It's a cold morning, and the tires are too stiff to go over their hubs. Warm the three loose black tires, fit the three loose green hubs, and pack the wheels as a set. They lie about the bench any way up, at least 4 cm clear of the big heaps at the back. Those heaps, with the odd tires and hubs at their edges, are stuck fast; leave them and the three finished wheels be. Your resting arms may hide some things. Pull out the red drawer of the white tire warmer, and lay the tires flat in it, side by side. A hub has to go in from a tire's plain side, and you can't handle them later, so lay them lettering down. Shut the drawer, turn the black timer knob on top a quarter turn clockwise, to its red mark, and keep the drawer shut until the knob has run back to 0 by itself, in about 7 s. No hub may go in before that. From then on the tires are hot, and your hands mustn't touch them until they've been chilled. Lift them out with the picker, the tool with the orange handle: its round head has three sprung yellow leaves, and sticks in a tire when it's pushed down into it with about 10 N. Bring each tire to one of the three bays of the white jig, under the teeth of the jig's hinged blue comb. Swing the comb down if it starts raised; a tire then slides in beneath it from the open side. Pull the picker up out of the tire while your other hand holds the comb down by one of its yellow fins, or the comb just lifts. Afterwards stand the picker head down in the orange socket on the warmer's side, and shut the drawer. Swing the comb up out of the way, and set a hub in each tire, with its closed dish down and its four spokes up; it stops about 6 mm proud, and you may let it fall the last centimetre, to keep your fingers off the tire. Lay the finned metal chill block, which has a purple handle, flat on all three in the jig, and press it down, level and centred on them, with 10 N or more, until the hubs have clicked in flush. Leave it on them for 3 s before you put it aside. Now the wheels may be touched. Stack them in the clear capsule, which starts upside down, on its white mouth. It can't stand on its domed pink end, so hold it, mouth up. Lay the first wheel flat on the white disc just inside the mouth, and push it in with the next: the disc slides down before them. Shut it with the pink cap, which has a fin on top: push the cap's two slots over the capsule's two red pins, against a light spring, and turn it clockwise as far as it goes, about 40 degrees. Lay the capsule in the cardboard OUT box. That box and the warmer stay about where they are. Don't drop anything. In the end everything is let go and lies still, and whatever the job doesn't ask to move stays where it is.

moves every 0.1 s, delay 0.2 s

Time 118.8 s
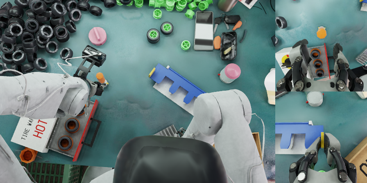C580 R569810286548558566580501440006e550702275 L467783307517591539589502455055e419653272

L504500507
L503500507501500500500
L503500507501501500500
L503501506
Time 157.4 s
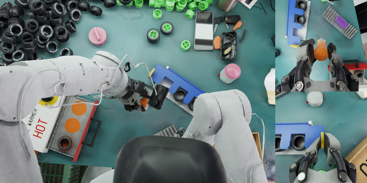C580 R569810286548558566580501440006e550702275 L503775287552584481463502407027e435655278

L478499490
L479498490500498500490e476498491
L473498489501497499490e469498488
L466499485500496499490
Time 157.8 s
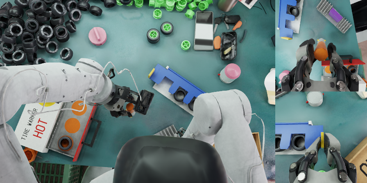C580 R569810286548558566580501440006e550702275 L492775282551584482466501406027e427653275

L478499490
L479499490500497500490
L473499488
L466499485500497500490
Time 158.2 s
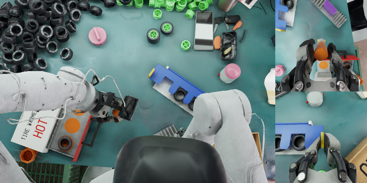C580 R569810286548558566580501440006e550702275 L482775278552584484469501405027e417652271

L479499491500497500490e478500485
L479499491500497500490e477501483
L473499487500497499490
L467499485499496500490
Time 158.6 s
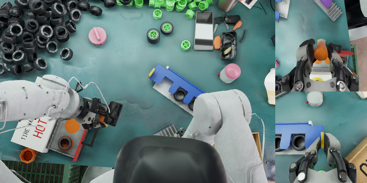C580 R569810286548558566580501440007e550702275 L471775273552584486473502404027e408651264

L479499490499497500490
L479498491500497500490
L473499487500497499490
L467499485500496500490e476500468
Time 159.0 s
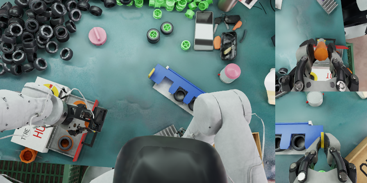C580 R569810286548558566580501440007e550702275 L461775269553584488476501403027e400650258

L479499491500497500490e483501477
L480500492501497499490
L473502488500497499490
L470504486500496500490
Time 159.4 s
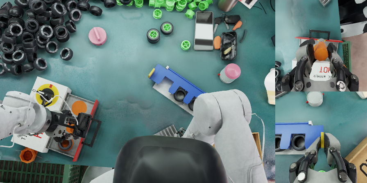C580 R569810286548558566580501440007e550702275 L450775264553584490480501402027e393650248

L479503492500497500490
L483505494500497500490
L485507495
L486507494
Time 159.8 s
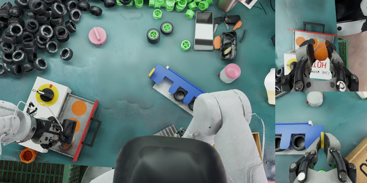C580 R569810286548558566580501440007e550702275 L440776259554584491483500401027e390649242

L489505496500498500490e494504493
L490504497e495504493
L492504498
L494503498
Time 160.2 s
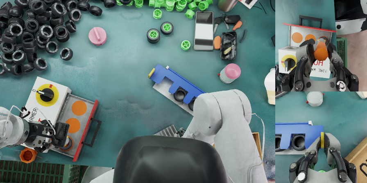C580 R569810286548558566580501440007e550702275 L435779257554584492485500401027e389650241

L495503498501499500490
L495503498
L495503498
L496502500
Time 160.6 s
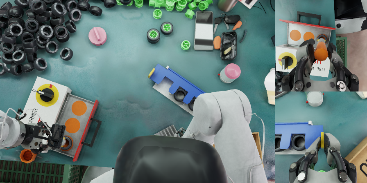C580 R569810286548558566580501440007e550702275 L432780256554584493486501401027e388650240

hold
hold
hold
hold
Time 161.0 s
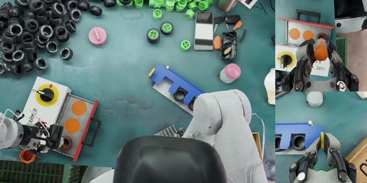C580 R569810286548558566580501440007e550702275 L431781256554584493486501401027e388651240

L502503499
L503505499500499499490
L504506499
L503506500
L504507500
L503507499
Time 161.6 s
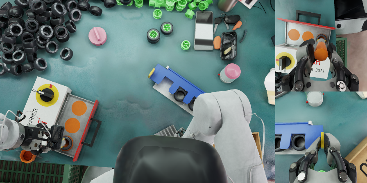C580 R569810286548558566580501440007e550702275 L432783255554584494487501401027e386653240

L504506499
L503505500
L502506500
L501507500
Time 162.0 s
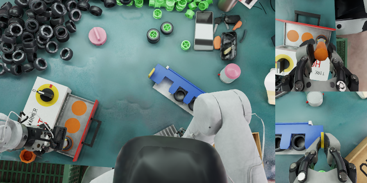C580 R569810286548558566580501440007e550702275 L433785255554584494487501401027e385656240

L500505500
L500505500
L500506500
L500505500
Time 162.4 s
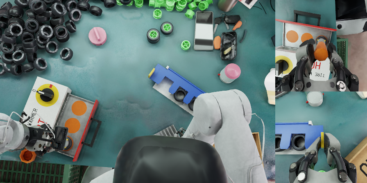C580 R569810286548558566580501440007e550702275 L433787255555584494487501401027e384658240

L500505500
L500506500
L500505500
L500504500
